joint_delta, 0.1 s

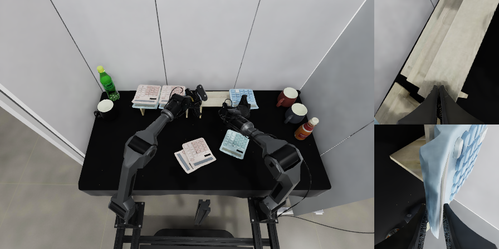R joints 27 102 -73 -65 60 -12, 434 -264 159, 62 -53 -57, 66 -3 75, 17. L joints -34 125 -114 -5 40 42, 494 -33 132, 51 -44 -74, -85 -40 -35, 0. Camera -128 41 985, 50 -1 -87, -3 -100 -1

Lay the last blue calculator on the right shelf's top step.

R500506515493485523483 L500508504500506498500
